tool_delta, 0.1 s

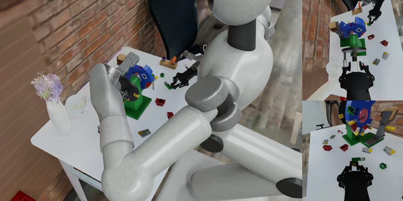R 117 953 987, -79 39 -47, -51 1 86, 16. L -132 786 770, 6 82 57, 86 25 -45, 35. Camera 983, 0 73 68, 100 0 0

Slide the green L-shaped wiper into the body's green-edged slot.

R519502492499501500484 L500500500500500500501
